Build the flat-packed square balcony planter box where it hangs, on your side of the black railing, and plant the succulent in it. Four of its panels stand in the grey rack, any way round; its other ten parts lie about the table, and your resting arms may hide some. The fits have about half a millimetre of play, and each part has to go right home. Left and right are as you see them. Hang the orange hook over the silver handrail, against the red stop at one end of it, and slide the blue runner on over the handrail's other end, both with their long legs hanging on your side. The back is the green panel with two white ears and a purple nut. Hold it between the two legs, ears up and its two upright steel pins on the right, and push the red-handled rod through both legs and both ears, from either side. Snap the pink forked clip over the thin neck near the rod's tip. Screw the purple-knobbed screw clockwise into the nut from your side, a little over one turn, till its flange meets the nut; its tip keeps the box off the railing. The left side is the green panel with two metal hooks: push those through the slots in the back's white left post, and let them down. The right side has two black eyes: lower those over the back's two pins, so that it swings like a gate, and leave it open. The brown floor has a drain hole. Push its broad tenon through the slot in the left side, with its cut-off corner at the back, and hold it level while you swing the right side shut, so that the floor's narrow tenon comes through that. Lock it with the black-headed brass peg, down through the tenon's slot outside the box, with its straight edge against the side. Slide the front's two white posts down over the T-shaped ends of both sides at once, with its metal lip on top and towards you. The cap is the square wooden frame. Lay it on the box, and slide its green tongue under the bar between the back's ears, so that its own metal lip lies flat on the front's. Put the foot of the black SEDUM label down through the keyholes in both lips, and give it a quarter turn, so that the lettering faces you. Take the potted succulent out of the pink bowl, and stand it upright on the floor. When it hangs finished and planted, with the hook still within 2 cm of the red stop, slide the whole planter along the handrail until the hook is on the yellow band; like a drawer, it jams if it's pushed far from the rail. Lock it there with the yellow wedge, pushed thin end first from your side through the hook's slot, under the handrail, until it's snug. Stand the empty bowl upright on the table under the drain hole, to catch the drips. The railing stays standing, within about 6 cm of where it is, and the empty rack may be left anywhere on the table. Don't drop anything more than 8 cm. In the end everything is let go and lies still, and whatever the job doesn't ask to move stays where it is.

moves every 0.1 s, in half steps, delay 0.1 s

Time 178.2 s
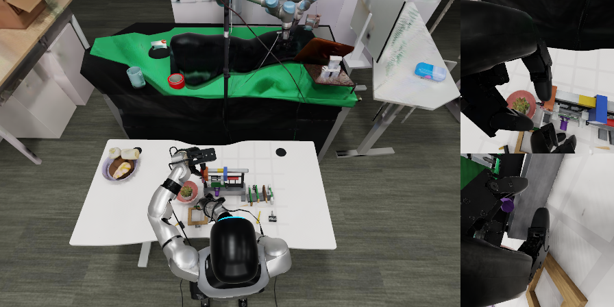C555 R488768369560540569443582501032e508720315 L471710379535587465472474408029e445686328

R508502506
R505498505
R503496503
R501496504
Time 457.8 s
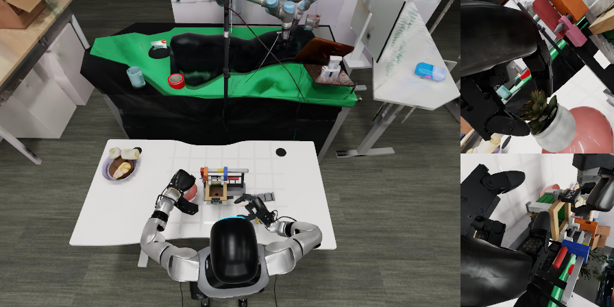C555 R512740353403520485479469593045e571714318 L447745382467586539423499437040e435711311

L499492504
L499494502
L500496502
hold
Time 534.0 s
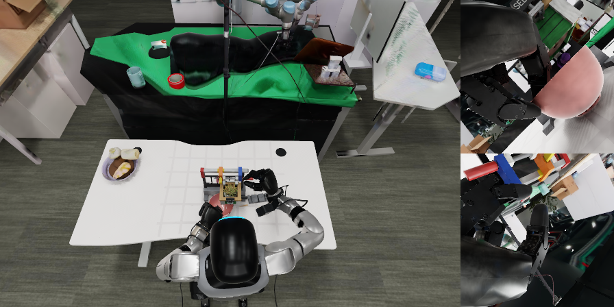C555 R518713370411535530475409534016e573710319 L479765359472568568415515450001e448731294

L539502499e512500526
L529502500e504496526
L528506496
L521508493498502499500
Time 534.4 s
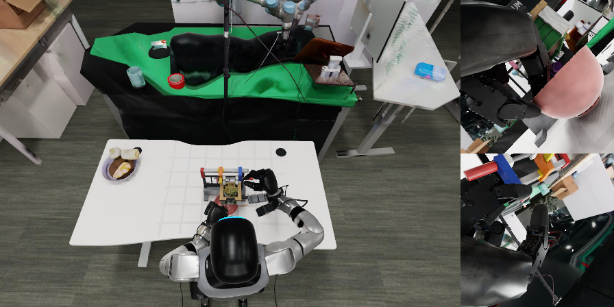C555 R518713370411535530475409534016e573710319 L483765360471567569414514450001e449732297

L519504495
L524502497
L526502498
L526502498e511498522
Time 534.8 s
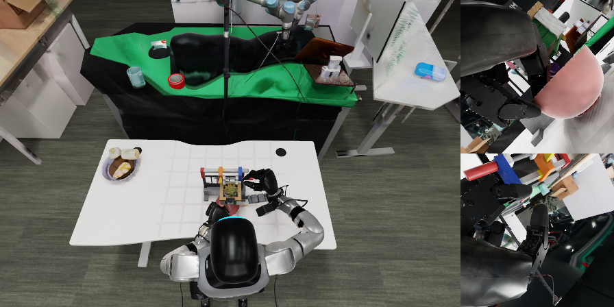C555 R518713370411535530475409534016e573710319 L485766360471568568415514450001e450732298

L520502497e505496523
L513504495
L507506494
L506502499
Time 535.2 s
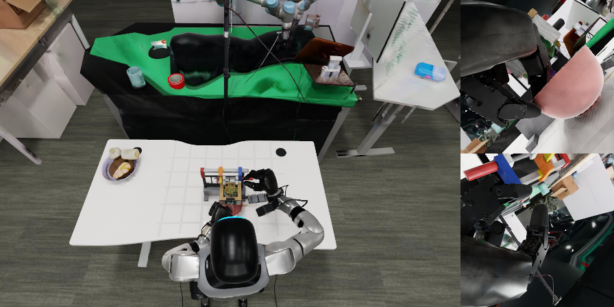C555 R518713370411535530475409534016e573710319 L488766360472568568414514451001e451732300

L506502499
L506502499
L504502499
hold
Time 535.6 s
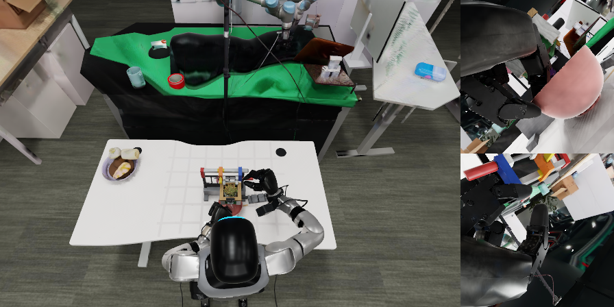C555 R518713370411535530475409534016e573710319 L488766360472567568414514451001e451731300

hold
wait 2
L501502498500500498522
L501502498500500498522
L500500498500500498517
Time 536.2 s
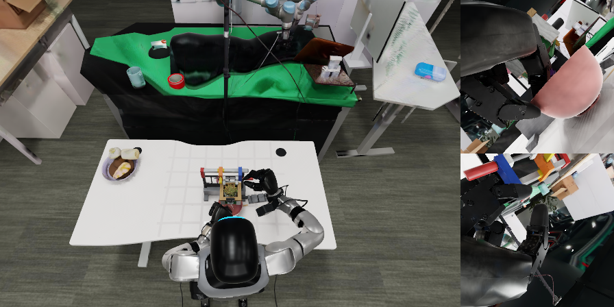C555 R518713370411535530475409534016e573710319 L488766360472567568414514451008e452732300

L500498500500500498512
L500498500500500500509
L500498500502500500507
L500498500502500500506
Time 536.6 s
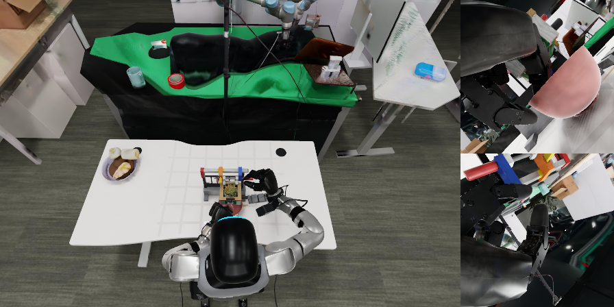C555 R518713370411535530475409534017e573710319 L488766359472568568414514451015e452732300

L500498500502500500505
L498498500500500500505
L503490493500498500505
L507480484500498500505
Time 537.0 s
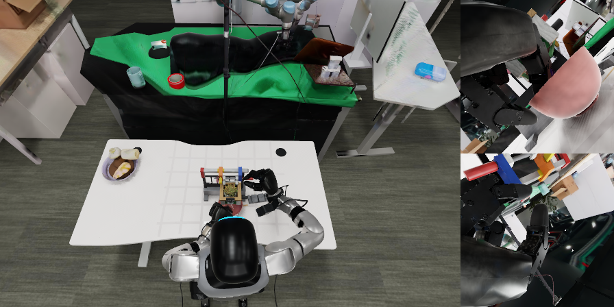C555 R518713370411535530475409534017e573710319 L488766359472568568414514451016e451732300

L514468472
L518460463
L516470472e485490508
L509484486e493492512
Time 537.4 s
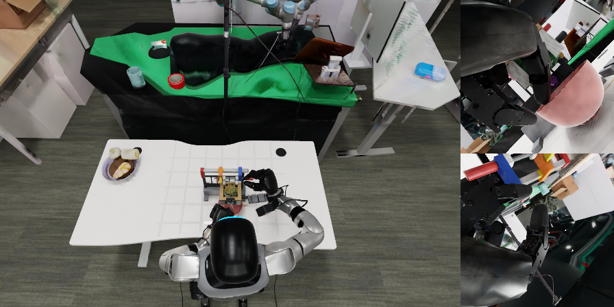C555 R518713370411535530475409534017e573710319 L491760354472568568414514450016e449731299

L503498495
hold
hold
hold
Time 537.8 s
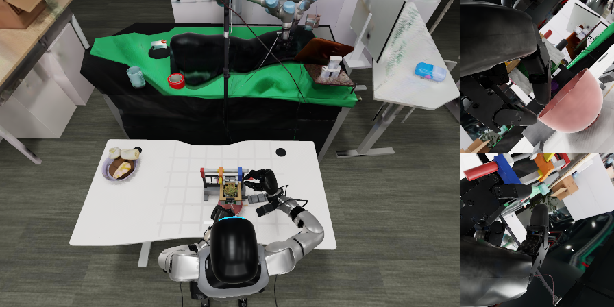C555 R518713370411535530475409534017e573710319 L491760353472568568414515451016e447729301

L471498509499510513517
L442496517497518523517
L429494514493526530514
L435494505488526527510
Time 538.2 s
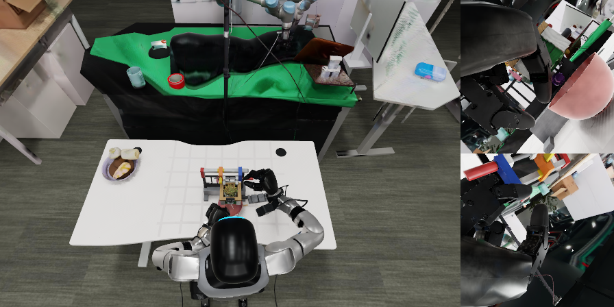C555 R518713370411535530475409534017e573710319 L483759356469565570410505456025e442725302

L436492496484526526507
L435488493481528525506
L438482481478528521505
L439476475475528518505
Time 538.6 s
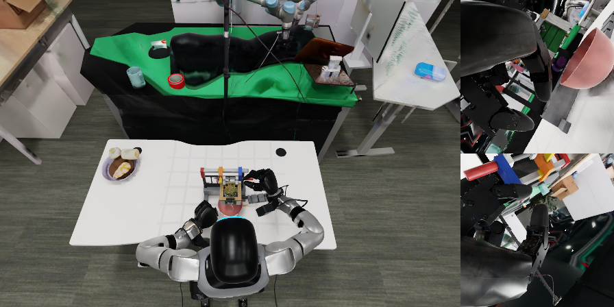C555 R518713370411535530475409534017e573710319 L470757356469565569405485471028e431712302

L448466463472530511505
L453460456469530507500
L469454446467528497500
L482452441467526489500
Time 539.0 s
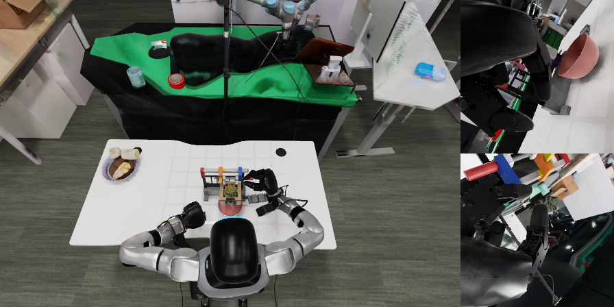C555 R518713370411535530475409534017e573710319 L459749349476575562404473495029e424695298

L501452442468522477500
L511450450472518469500
L521454466477512464500
L524458478483508461500
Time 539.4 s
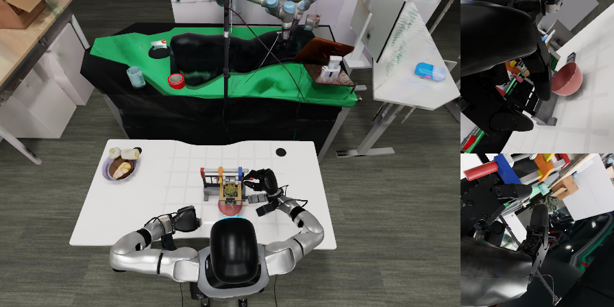C555 R518713370411535530475409534017e573710319 L459741339495586550401489510029e423686293

L528468496488502458500
L523474509492498459500
L522486526499492459500
L522496534501488459500
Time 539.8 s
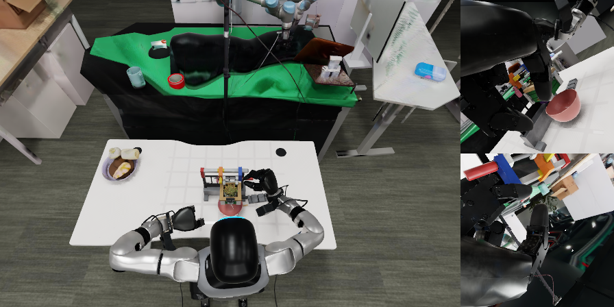C555 R518713370411535530475409534017e573710319 L465737338517588544402512513029e423686294

L522510542503480460500
L519520547504476462500
L519532547503470467500
L520538549503468469500
